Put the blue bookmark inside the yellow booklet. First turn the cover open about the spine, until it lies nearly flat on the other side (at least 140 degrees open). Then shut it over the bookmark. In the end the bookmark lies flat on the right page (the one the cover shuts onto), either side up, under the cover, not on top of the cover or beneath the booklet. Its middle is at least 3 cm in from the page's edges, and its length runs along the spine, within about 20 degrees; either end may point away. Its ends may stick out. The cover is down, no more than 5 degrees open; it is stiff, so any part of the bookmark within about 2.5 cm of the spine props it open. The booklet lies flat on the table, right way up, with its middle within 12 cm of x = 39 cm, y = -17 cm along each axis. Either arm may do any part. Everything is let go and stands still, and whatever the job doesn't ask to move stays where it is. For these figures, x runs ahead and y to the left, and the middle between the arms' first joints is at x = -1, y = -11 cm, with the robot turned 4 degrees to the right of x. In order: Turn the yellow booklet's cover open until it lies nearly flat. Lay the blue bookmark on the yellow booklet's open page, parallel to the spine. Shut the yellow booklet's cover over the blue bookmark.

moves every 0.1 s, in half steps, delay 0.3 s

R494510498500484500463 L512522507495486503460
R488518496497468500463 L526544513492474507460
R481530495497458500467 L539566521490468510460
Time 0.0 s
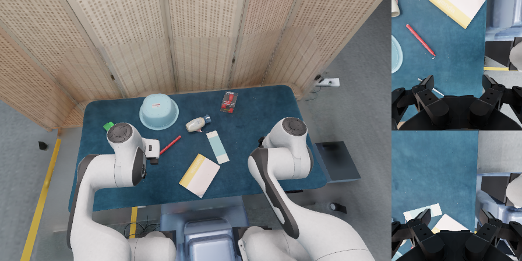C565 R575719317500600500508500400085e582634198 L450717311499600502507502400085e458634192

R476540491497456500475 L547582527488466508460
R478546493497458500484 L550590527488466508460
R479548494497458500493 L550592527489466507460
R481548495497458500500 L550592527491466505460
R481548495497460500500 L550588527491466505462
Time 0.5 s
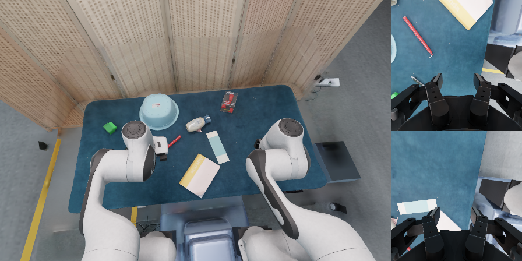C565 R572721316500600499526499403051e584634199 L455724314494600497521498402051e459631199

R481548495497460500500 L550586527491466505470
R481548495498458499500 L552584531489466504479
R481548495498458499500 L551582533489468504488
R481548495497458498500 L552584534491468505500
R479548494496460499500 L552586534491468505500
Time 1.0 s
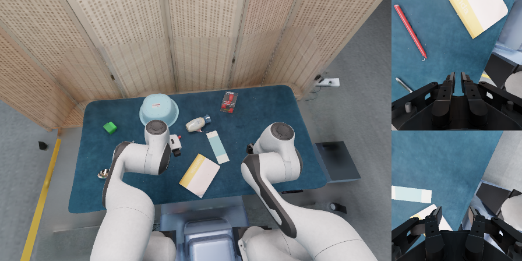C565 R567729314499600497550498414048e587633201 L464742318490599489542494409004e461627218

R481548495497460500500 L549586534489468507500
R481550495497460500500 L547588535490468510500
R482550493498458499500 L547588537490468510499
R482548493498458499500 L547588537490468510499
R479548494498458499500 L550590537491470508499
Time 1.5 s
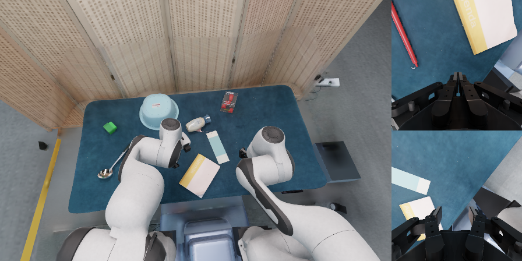C565 R562735313500600496569497428048e589632205 L474757322490598481559490420002e460627238

R479548494497460500500 L551590535491470508499
R479548494496460499500 L552590534491470508499
R481548495496460499500 L555590534490470510499
R481550495497458498500 L555592534490470510499
R481550495498458499500 L554592535490470510499
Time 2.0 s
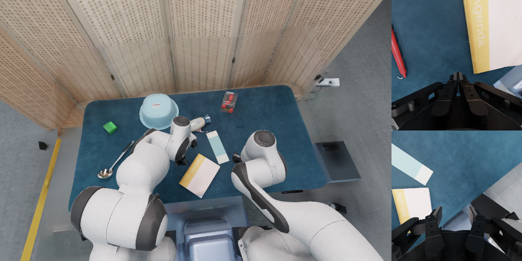C565 R558741311501600495584497446048e590630210 L482772327490596473574489433002e459633259

R478554493497454500500 L536568529492478507499
R475560490497448500500 L517544521495486506499
R472564490496444499500 L503522515499494504499
R470566489496442499500 L495506509501496506499
R470566489496442499500 L495500506
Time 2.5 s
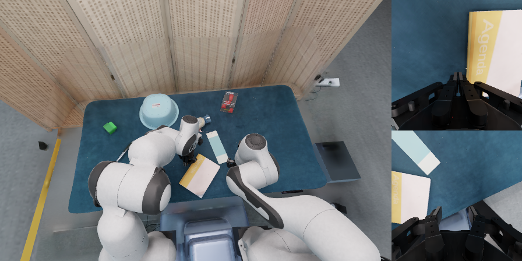C565 R553748310502600494595496470048e590629216 L491785330492594465584487447002e460641274

R470568489496442499500 L496498502
R470568489496442499500
R469568491496440499500 L497500498
R469568491496440499500 L497500498
R471568492496440499500 L497498498
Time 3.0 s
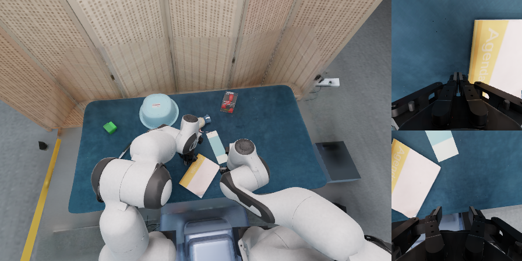C565 R547758308504600493600497504048e587627225 L491786332492594466585489448002e460643277

R472568490496440499500 L497498498
R472568490496442499500 L497498498
R472566490494442498500
R471566492494442498500
R469566494496440499500
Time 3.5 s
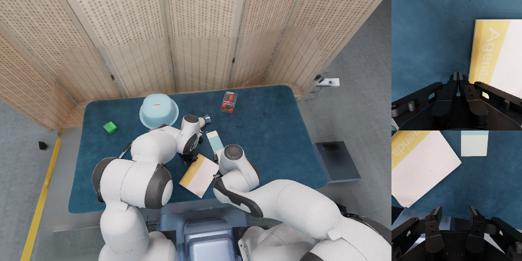C565 R540768306506600493592498539048e581626236 L490786332491594466585490448002e460643277

R467566497496440499500
R477552500497456498500
R479548501497460498500
R478544503497462498500
R479542501498462499500
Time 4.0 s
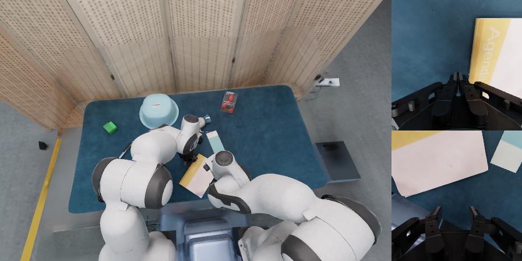C565 R535777303508599493574499567048e574627245 L490786332491593466585489448002e460643277

R483536502498472499500
R484534500498476499500
R487530500498478499500
R486530502498478499500
R486530499498476499500
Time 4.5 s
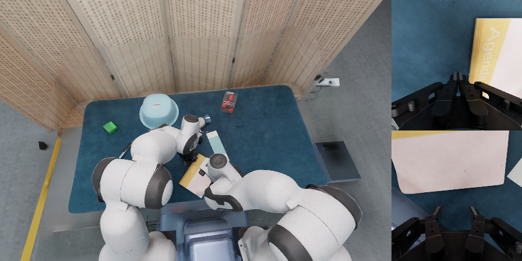C565 R532782303509599493561500579048e568628250 L490786332491593466585489448002e460643277

R486530499498476499500
R486530499498478499500
R489526501498482499500
R492520501498488499500
R496516502501492498500
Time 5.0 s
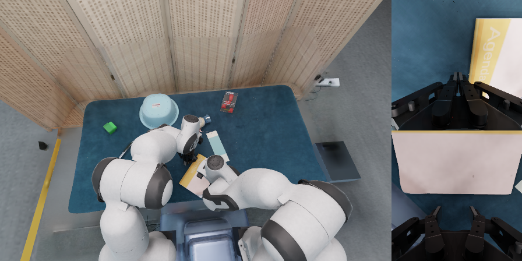C565 R530785302510599493552501585048e565629253 L490786332491593466585490448002e460643277

R496514502501494498500
R496512502
R497512500
R497512500
R497510500
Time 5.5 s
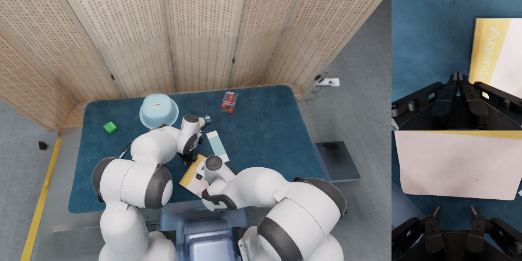C565 R530786302510599494548501588048e563630255 L490786332491593466585489448002e460643277

R499506502
hold
hold
hold
hold
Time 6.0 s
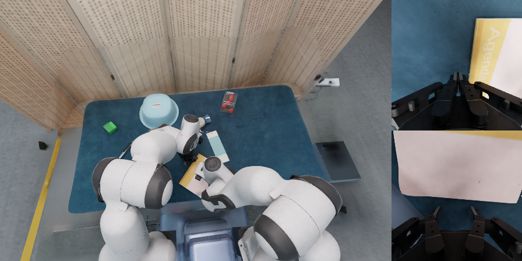C565 R529788302511599494546500589048e562631256 L490786332490593466585490448002e460643277

hold
hold
hold
hold
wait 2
R503502500 L503506500
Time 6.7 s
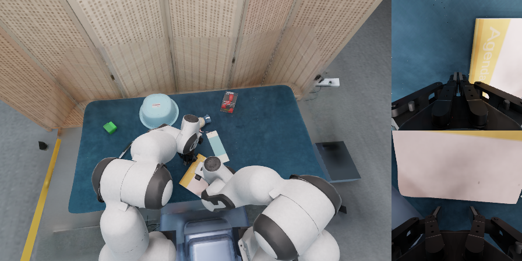C565 R529788302511599494547500589048e562631257 L490786332490593466585489448002e460643277

R503506500 L506510499500502500499
R503510500 L506514499
R501512498 L507516498
R501516498 L507518498
R500518500 L510520497
R496518502 L512520494
R493516505 L515520494
R489512507 L518518494
R485510509 L521518493
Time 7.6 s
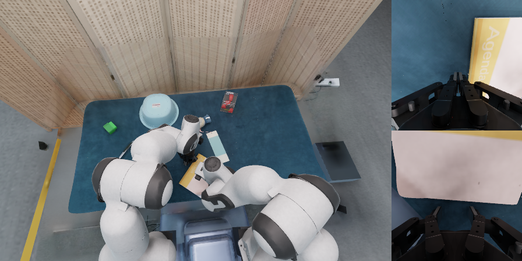C565 R529789303511599494547500588048e561631257 L490786331490593465584489447002e461643277

R483508509 L521516493
R483506509 L521516493
R486506504 L517516495
R489508501 L514516498
R491508498 L511516499
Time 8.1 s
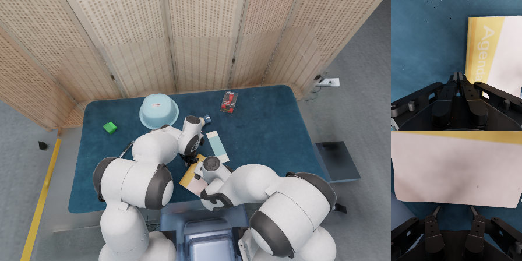C565 R528789304511599495547500588048e560632258 L492787330490593465584489446002e461643277

R492508497 L511516499
R494508498 L511516499
R494508498 L510516500
R494506498 L510514500
R496504499 L508512503
R497504500 L506512505
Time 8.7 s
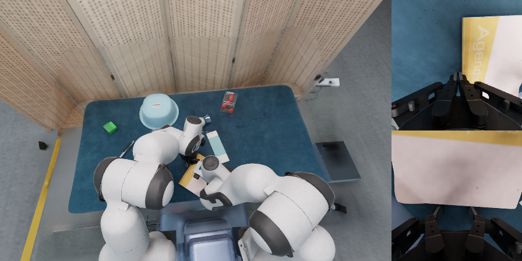C565 R527790304511599495546500589048e560632259 L493787329490593465584489446002e461643277

R497504500 L506512505
R497504500 L506512505
R497504500 L506512505
R497504500 L506512505
R497504500 L506512505
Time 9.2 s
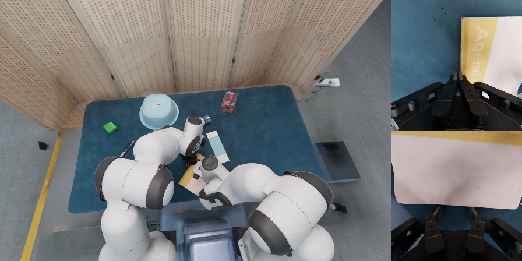C565 R527790304511599494546500589048e559632259 L493787329490593465584490447002e461643277

R497504500 L506512505
R497504500 L506512505
R497504500 L506512505
R502492497 L503498505
R506482492 L501484508
R516478487 L489484514
R525474481 L477484523
R526478483 L477492523
R525484484 L477498520
R520488488 L484502513
R517492491 L494504508
R515494494 L495506506
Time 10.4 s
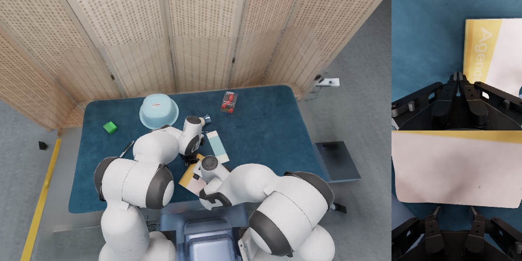C565 R527790303512599494547500589048e559632259 L492787331490593466585490449002e461643277

R515498494 L495508506
R512500494 L496506505
R512504494 L499504504
R508504496 L500502503
R506506499 L504502501
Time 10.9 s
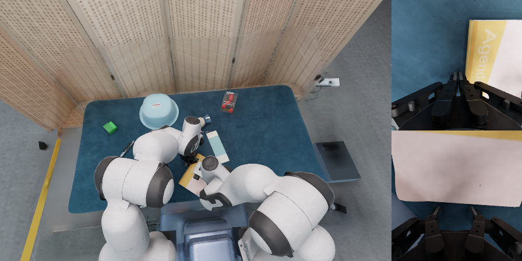C565 R528790303512599494547500588048e559632259 L492789331490593466585490449002e461644278

R502506501 L508502499
R498506503 L511502496
R495504506 L515502494
R491504508 L518502494
R491504508 L516502492
R494504508 L513502493
R500500500 L500500500
L500500500
hold
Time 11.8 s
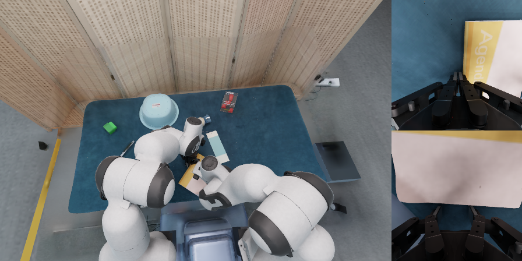C565 R527790303512599494547500588048e559632259 L493789330490593466584490447002e462644278

hold
R498500503
R497500508
R493500509
R493500509
R495500509
R497500508
R497500508
R497500508
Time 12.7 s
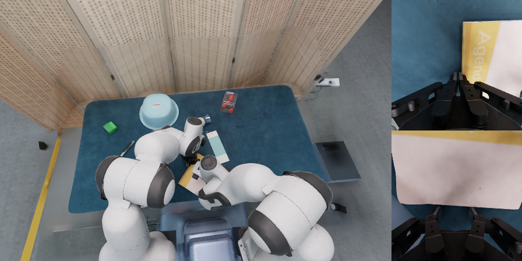C565 R526790304512599494547500588048e559633259 L493789330490593466584490447002e462644278

R497500508
R498500506
R498500506
R498500506
R498500506
R498500506
R498500506
R498500506
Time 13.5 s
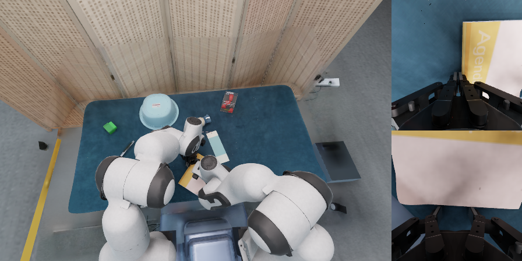C565 R526790304511599494547500588048e559632259 L493789330490593466584489447002e462644278

R498500506
R495496509 L498500499
R493490509 L497500498
R491484511504498498500
R491476511509498495500
R490466510522498489500
R490456510531498484500
R485446509538500484500
R483438509541502487500
R478428511542504492500
R476422514542504498500
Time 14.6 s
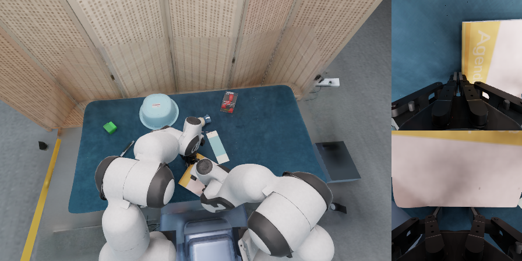C565 R526789304520598503546488588048e559632257 L493789331491593466584489447002e462644278

R471416518536504506500
R468412521531504512500
R463408524525504517500 L501494496
R460406527524506521500 L502488497
R462416526521504522500 L509462507498500499499
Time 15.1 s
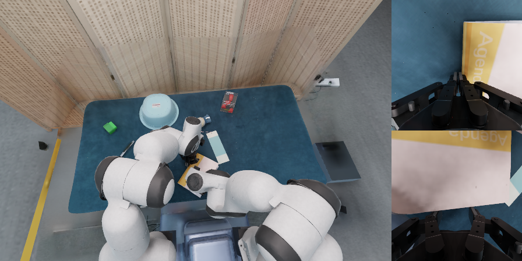C565 R523781305525594521548469582048e563630251 L492789331491593466584489448002e461644278

R467428522519502521500 L518434516
R478444515516500518500 L524416521
R480456509513498516500 L528394530497500498540
R485464506512500514500 L524384537498500499540
R491468505510500513500 L516388538498500499540
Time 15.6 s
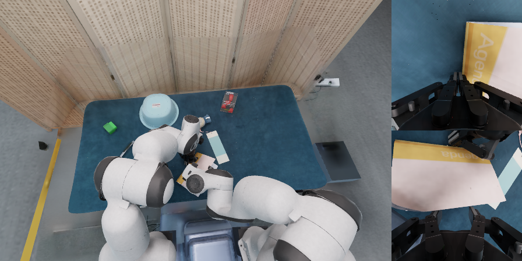C565 R516770310516594529554467577048e570627245 L492786333492593465585488448002e461643277

R491470505512500514500 L513388538498500499540
R489470507512500514500 L513390536498500499540
R492470507512500514500 L512396533498500499540
R491470508510500513500 L520394526496500499540
R490470510512500514500 L525390520496500499540
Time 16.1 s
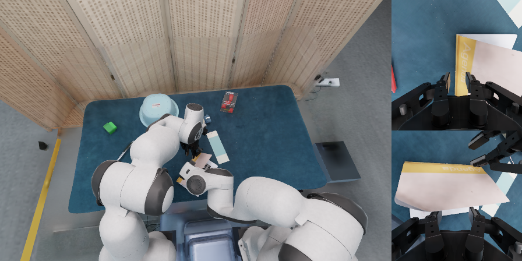C565 R511766312508594534556468576048e572627244 L497770340494593465584486448037e462640273

R491472508510500513500 L526396516496500499531
R476470511509500515500 L531428496498500499523
R459466516509502515500 L536458477499500502515
R451466517508502512500 L524498463499500502507
R449472519507502508500 L512526456
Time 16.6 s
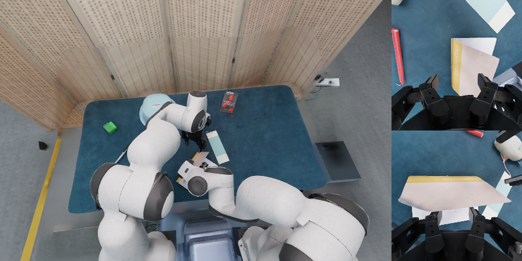C565 R506763314502593537558469575048e572627244 L502756344496593463584484448074e462639271

R463484514 L485530470499496504475
R477494507 L467528489502494504475
R521502506494510501532 L446512516504494501463
R562506506490516500532 L429500538502494497472
R583504508487518500529 L424492547504496495481
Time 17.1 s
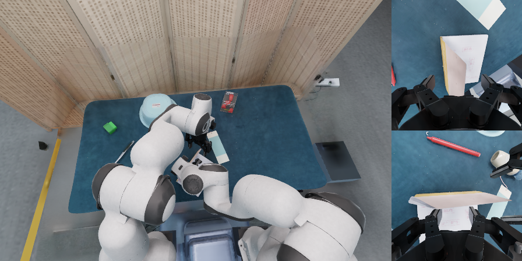C565 R497758318496591541560469574048e571627244 L505758338495592461582482447077e463638270

R598510524487518500520 L429500548499498489490
R598514537486518502512 L440508547497498485500
R594518546486518502500 L450516544492498481500
R571514533489512504500 L466514537492498484500
R561522536489510504500 L468520534493498487500
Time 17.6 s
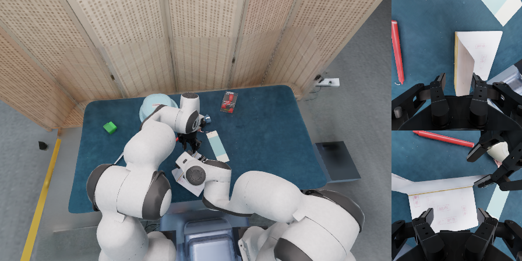C565 R506761323500594535569475568080e570627246 L493761343500592460583478449045e459639272

R556530542486512504500 L469524532494500488500
R559534554486514504500 L465528534493500489500
R548528549490510503500 L472520529495500491500
R548532556490510503500 L472522529497498495500
R548534559490512503500 L474524530
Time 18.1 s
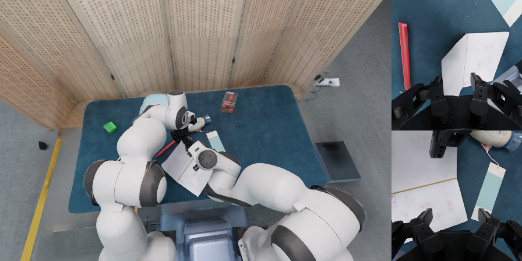C565 R517764332501596526576482562080e570628251 L486767347508590456580468450045e456643278

R553538565488514503500 L471528530
R545532553490510503500 L476522527
R545536556490512503500 L479520527
R544540558489512501500 L480516525
R544546563488514503500 L480514525
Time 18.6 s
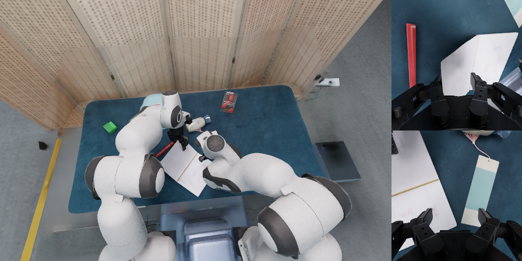C565 R525771343502598519582488555080e564631259 L482773350511588454580464451045e454647283

R539536551489510501500 L481510523
R535544543487510500500 L483504522
R529544534487510500500 L487498520
R523544529487510500500 L487494520
R521538525487508500500 L488494518
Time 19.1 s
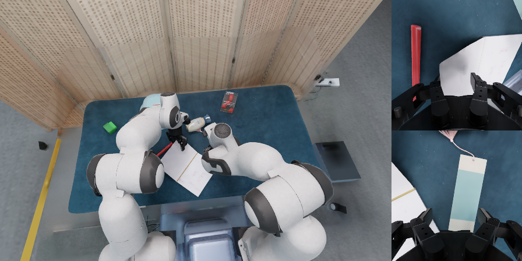C565 R532779354501599513587492548080e560637269 L481777351512588454580463452045e453650285

R521532522490506500500 L488494516
R518522516492506501500 L490496510
R514516508492506501500 L492500504
R510512503489508501500 L496500499
R508508499489508501500
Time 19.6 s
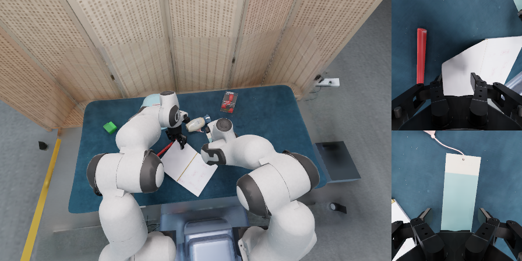C565 R535787359501600508591495542080e557642278 L479776353511589455580465451045e453650285

R507508498489508501500
R508508496489508501500
R508506496489508501500
R508500496492506501500
R508494496494504501500
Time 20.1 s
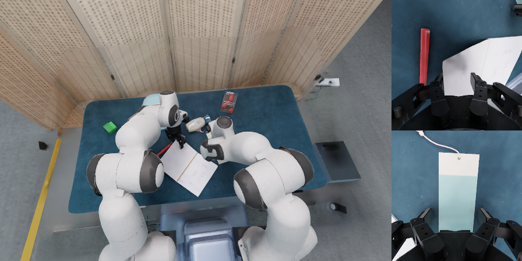C565 R535791360501600503593498537080e556645282 L479776354511589455580466451045e453650285

R510492497
R510492497
R510492497
R510492497
R508492499
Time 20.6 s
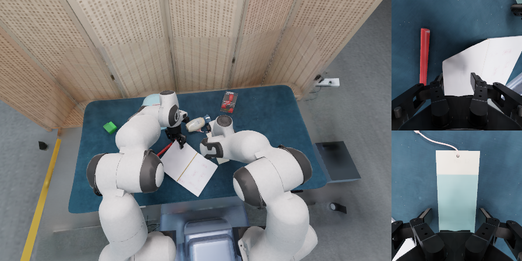C565 R535792359500600500594500535080e556646283 L479776354511589455580465451045e453650285

R507492498
R504492495
R501492496
R501492496
R500492497
R500492497
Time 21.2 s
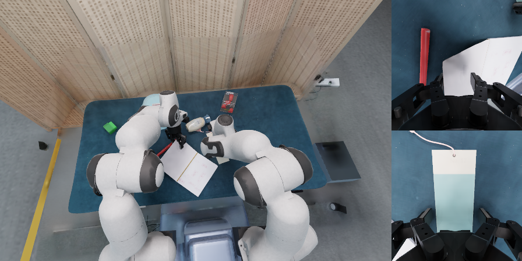C565 R536792359500600499594500534080e557646283 L479776354511589455580466451045e453650285

R500492497
R500494497
R501496496
R501500496
R501502496
R501502496
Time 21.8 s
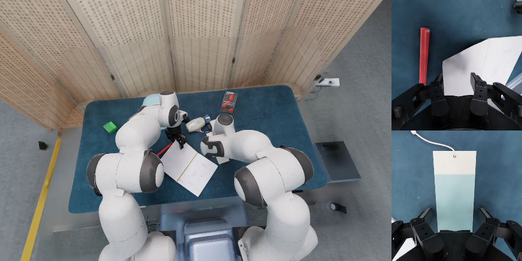C565 R536791360500600499594500534080e557646283 L479776353511589455580466451045e453650285

R501502496
hold
hold
hold
hold
hold
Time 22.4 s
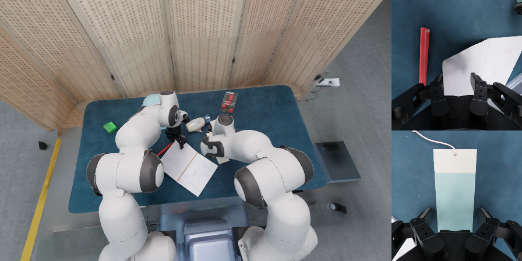C565 R536791359500600499594500535080e557646282 L479776353511589455580466451045e453650285

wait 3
R500504503
R500506503
R499510502
R499514502
R499514504
R498514506
R498514506503500500460
R498514506503500500460
R498514506503500500460
R498512506503500500460
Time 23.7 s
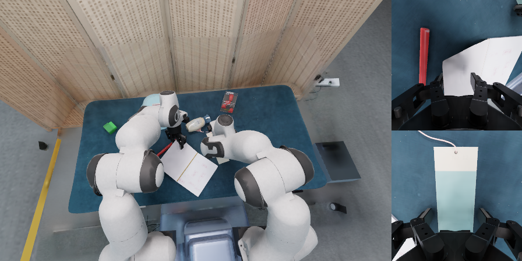C565 R536792358500600499594500535076e557645282 L479776353511589455580466451045e453650285

R500500500500500500460
R500500500500500500460
R499500502500500500460
hold
R498484506
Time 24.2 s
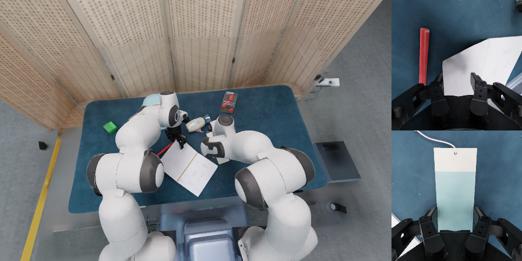C565 R536791358500600499594500535062e558645281 L479776353511589455580466451045e453650285

R495468509
R497470508
R498476503
R500488500
R501496498
hold
R504502498
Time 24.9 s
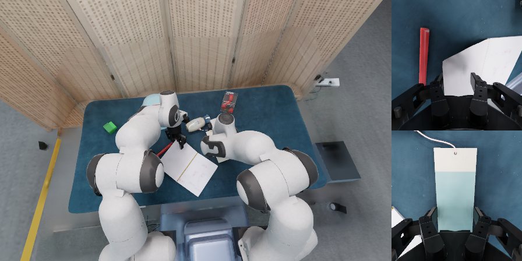C565 R535787360499600501594501535062e558643280 L479776353511589455580466451045e453650285

hold
hold
hold
R499500504
R496500505
